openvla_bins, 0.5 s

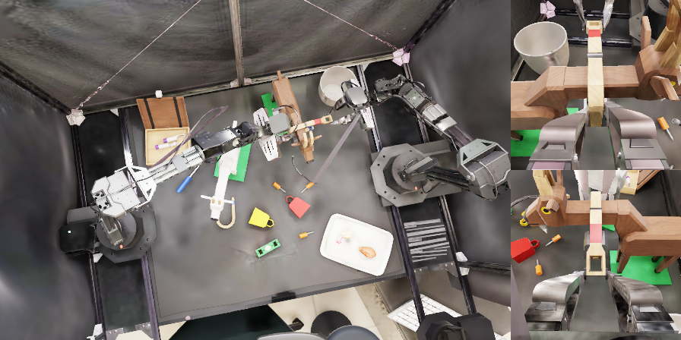R 231 -155 1179, -73 33 60, -30 -94 15, 25. L 101 -113 1186, 73 -11 68, 28 95 -15, 13. Camera 1346, 1 -15 -99

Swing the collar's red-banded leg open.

128 128 128 129 128 128 155 128 128 128 128 128 128 10
